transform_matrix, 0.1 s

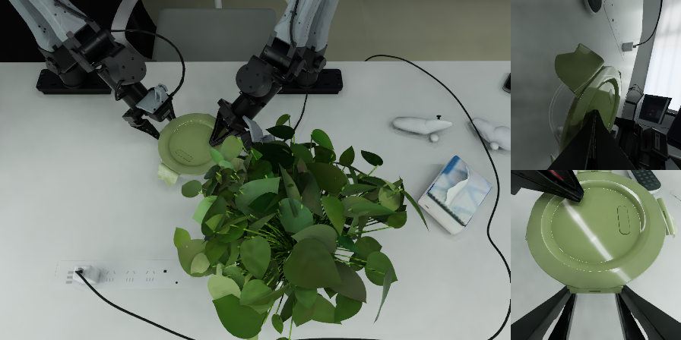R 181 -41 58, 36 55 -76, 83 -56 -2, 53. L 231 80 82, 48 -68 -56, 28 -49 83, 0. Camera 692 165 834, -46 1 -89, 1 100 1
right matrix: 0.435 0.826 0.357 0.181 0.620 -0.563 0.546 -0.041 0.652 -0.016 -0.758 0.058; gripper: 0.053
left matrix: 0.834 0.276 0.478 0.231 0.550 -0.488 -0.678 0.080 0.046 0.828 -0.559 0.082; gripper: 0.000

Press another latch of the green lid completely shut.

right matrix: 0.284 0.828 0.483 0.191 0.411 -0.560 0.719 -0.026 0.866 -0.006 -0.499 0.086; gripper: 0.040
left matrix: 0.831 0.322 0.454 0.217 0.556 -0.526 -0.644 0.095 0.031 0.787 -0.616 0.058
